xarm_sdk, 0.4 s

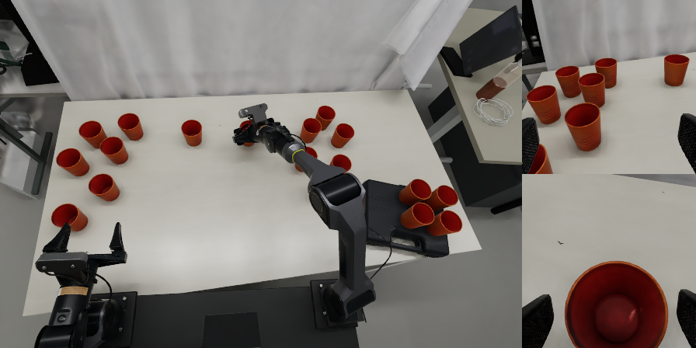R 544 -84 79, 64 26 -72, 36 -93 -1, 89. L 180 305 201, 98 2 -21, 1 -100 -9, 100. Camera -1 2 865, 43 -13 -90, -7 -99 11
right.set_servo_cartesian([543.9, -84.2, 78.8, -179.4, -43.8, 20.9])
right.set_gripper_position(758)
left.set_servo_cartesian([179.8, 304.6, 201.1, -157.2, -76.9, -21.9])
left.set_gripper_position(850)

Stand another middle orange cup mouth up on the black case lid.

right.set_servo_cartesian([548.6, -83.5, 74.2, -179.5, -44.6, 20.9])
right.set_gripper_position(727)
left.set_servo_cartesian([179.8, 304.6, 201.2, -157.3, -77.0, -21.9])
